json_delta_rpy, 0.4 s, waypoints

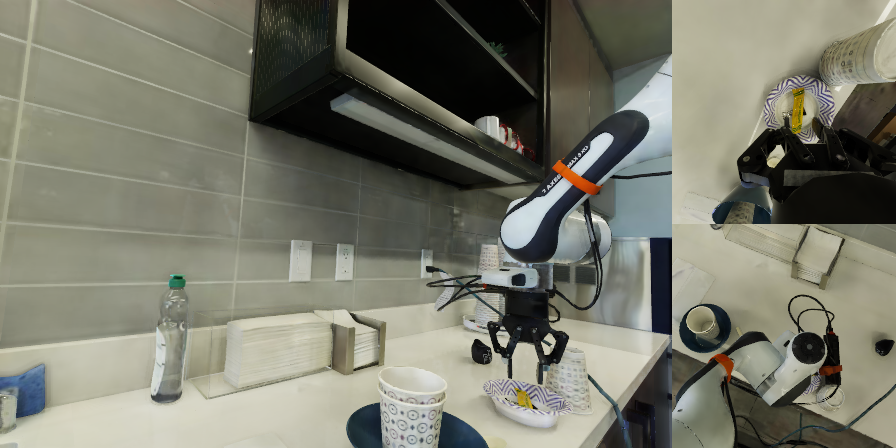R 479 -194 75, 1 1 -100, -91 -41 -1, 42. Camera 232 527 295, 76 -65 8, -65 -75 6

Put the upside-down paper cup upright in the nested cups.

{"arm": {"position": {"x": 0.8, "y": -29.0, "z": 25.0}, "rotation": {"roll": -24.2, "pitch": -0.1, "yaw": -16.7}, "grip": 0.51}}
